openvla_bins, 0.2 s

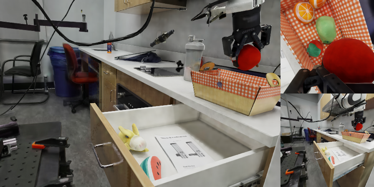R 345 -103 607, 26 85 45, 96 -29 0, 69. Camera 207, 6 -96 -28

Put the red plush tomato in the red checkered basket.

131 133 130 128 128 128 82
